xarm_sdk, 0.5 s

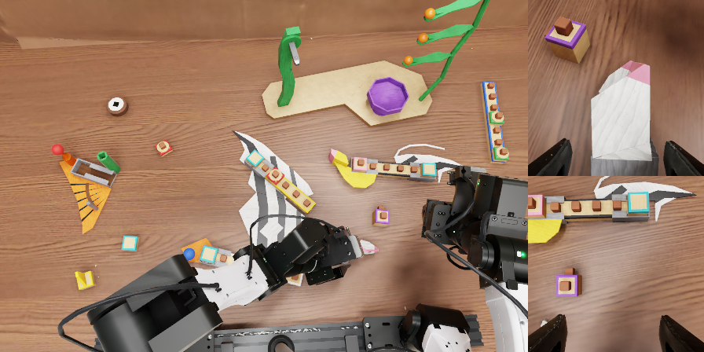R 211 -294 175, 48 -9 -87, -17 -98 1, 58. L 168 -119 58, 15 -75 -64, -98 -20 -1, 58. Camera 44 46 888, 34 -2 -94, -6 -100 0
right.set_servo_cartesian([211.2, -293.9, 174.9, 179.7, -29.3, -9.8])
right.set_gripper_position(521)
left.set_servo_cartesian([167.9, -119.4, 58.3, -179.4, -50.0, -79.2])
left.set_gripper_position(524)

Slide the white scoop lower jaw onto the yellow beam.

right.set_servo_cartesian([211.2, -294.0, 174.9, 179.6, -29.3, -9.7])
right.set_gripper_position(519)
left.set_servo_cartesian([163.4, -118.3, 48.7, -179.9, -49.6, -79.4])
